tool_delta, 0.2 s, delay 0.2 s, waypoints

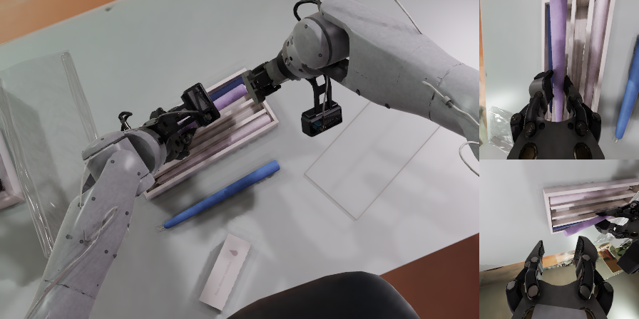R 45 1164 384, -35 94 0, -82 -31 -49, 61. L -99 1235 327, 35 79 50, 54 26 -80, 18. Camera 1288, 0 98 21, 100 0 0

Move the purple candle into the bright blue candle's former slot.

R504465490502501501499 L512502495495488502482
